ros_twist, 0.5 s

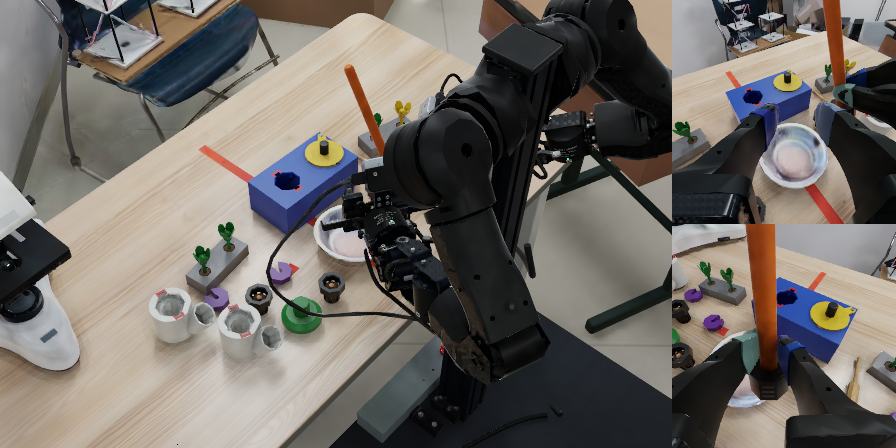R 230 -62 170, 81 47 -33, 51 -86 2, 14. L 201 36 213, 82 -54 -19, -55 -83 1, 30. Camera -372 735 1126, 45 -50 -74, -74 -67 0

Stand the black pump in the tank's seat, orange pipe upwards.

right_twist: {linear: {x: 0.009, y: 0.074, z: -0.007}, angular: {x: 0.23, y: -0.28, z: 0.20}}
right_gripper: {position: 0.000}
left_twist: {linear: {x: 0.000, y: 0.000, z: 0.000}, angular: {x: 0.00, y: 0.00, z: 0.00}}
left_gripper: {position: 0.029}
